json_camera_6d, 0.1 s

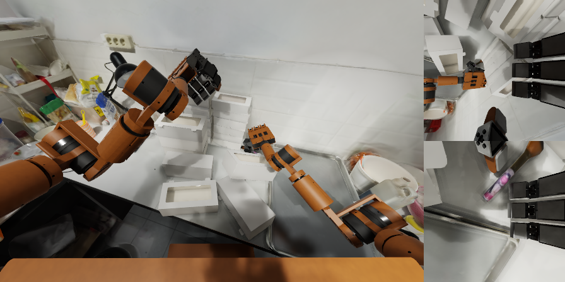R 274 67 917, 20 87 46, -78 42 -46, 39, tips -135 -54 129, -138 -98 129, -115 -126 126, -94 -153 115. L 7 -204 572, 77 50 40, -50 7 86, 46, tips -133 60 128, -139 112 128, -116 140 126, -90 162 115. Base. Head 0 45. Camera 708, 0 -72 -70
{"right": {"position": [0.274, 0.067, 0.917], "rotation": [0.590, 0.272, -0.760, -0.783, 0.421, -0.457], "gripper": 0.039, "thumb": [-0.135, -0.054, 0.129], "index": [-0.138, -0.098, 0.129], "middle": [-0.115, -0.126, 0.126], "ring": [-0.094, -0.153, 0.115]}, "left": {"position": [0.007, -0.204, 0.572], "rotation": [-0.402, 0.864, -0.304, -0.500, 0.071, 0.863], "gripper": 0.046, "thumb": [-0.133, 0.060, 0.128], "index": [-0.139, 0.112, 0.128], "middle": [-0.116, 0.140, 0.126], "ring": [-0.090, 0.162, 0.115]}, "base": [0.000, 0.000, 0.000], "head": [0.000, 0.785]}

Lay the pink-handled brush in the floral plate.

{"right": {"position": [0.273, 0.069, 0.918], "rotation": [0.592, 0.270, -0.759, -0.783, 0.416, -0.462], "gripper": 0.032, "thumb": [-0.135, -0.055, 0.129], "index": [-0.131, -0.093, 0.127], "middle": [-0.108, -0.120, 0.125], "ring": [-0.088, -0.147, 0.113]}, "left": {"position": [0.007, -0.204, 0.572], "rotation": [-0.402, 0.863, -0.305, -0.500, 0.072, 0.863], "gripper": 0.045, "thumb": [-0.133, 0.061, 0.128], "index": [-0.139, 0.112, 0.129], "middle": [-0.117, 0.140, 0.126], "ring": [-0.091, 0.163, 0.115]}, "base": [0.000, 0.000, 0.000], "head": [0.000, 0.784]}
